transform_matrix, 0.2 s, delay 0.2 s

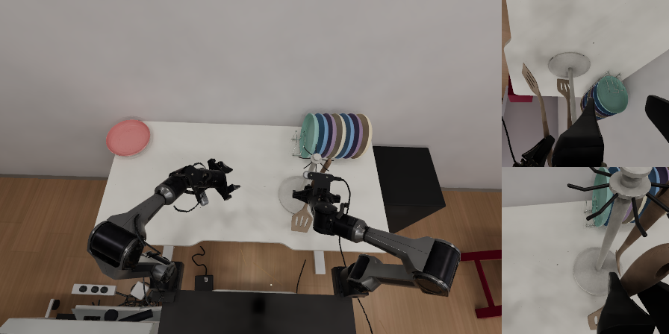R 259 -172 279, 68 -6 -73, -9 -100 0, 23. L 291 97 260, 36 -56 -75, 89 44 10, 59. Camera -113 41 1141, 46 -1 -89, 3 -100 2
right matrix: 0.729 -0.090 0.679 0.259 -0.067 -0.996 -0.061 -0.172 0.682 -0.001 -0.732 0.279; gripper: 0.023
left matrix: -0.267 0.894 0.360 0.291 0.704 0.436 -0.560 0.097 -0.658 0.104 -0.746 0.260; gripper: 0.059

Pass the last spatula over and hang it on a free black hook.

right matrix: 0.723 -0.083 0.686 0.269 -0.063 -0.997 -0.055 -0.173 0.688 -0.003 -0.725 0.277; gripper: 0.000
left matrix: -0.268 0.893 0.361 0.291 0.703 0.438 -0.561 0.097 -0.659 0.103 -0.745 0.260
